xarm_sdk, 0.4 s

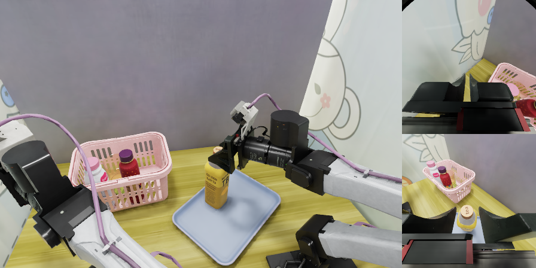R 239 -37 210, 66 73 -16, 74 -67 2, 59. L 187 408 250, 72 68 -11, 69 -73 0, 10. Camera -237 92 635, 79 -14 -60, -18 -98 0
right.set_servo_cartesian([238.7, -37.4, 210.2, 173.7, -80.7, 54.3])
right.set_gripper_position(581)
left.set_servo_cartesian([187.1, 407.7, 250.2, 178.4, -83.9, 45.0])
left.set_gripper_position(95)

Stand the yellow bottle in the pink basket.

right.set_servo_cartesian([239.1, -37.0, 205.5, 181.1, -79.7, 45.8])
right.set_gripper_position(568)
left.set_servo_cartesian([187.1, 407.7, 250.2, 177.9, -83.7, 45.5])
left.set_gripper_position(93)
